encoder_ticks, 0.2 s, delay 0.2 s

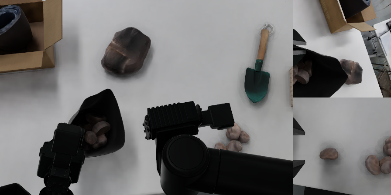R joints -57 -16 84 -94 -158 -67 -73, 421 -8 95, 3 6 -100, -99 -17 -4, 43. L joints 2 31 -15 -134 43 67 39, 435 198 153, 76 1 -65, -19 -95 -23, 9. Camera 217 37 1031, 31 -1 -95, -4 -100 0
1394,1864,3005,976,254,1285,1218,43,2071,2396,1878,524,2542,2809,2487,9

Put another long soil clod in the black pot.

1399,1867,3016,1001,251,1281,1214,44,2071,2396,1878,524,2542,2809,2487,0
